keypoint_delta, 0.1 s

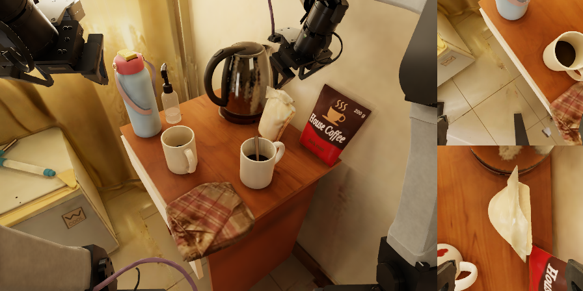R 161 314 546, -18 94 28, 86 1 51, 74. L -242 204 377, 1 89 46, 100 -1 -1, 89. Camera 510, -2 69 72, 100 3 0

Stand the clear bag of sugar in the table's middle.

R500502500504500502496500498 L500498500505500502496499502
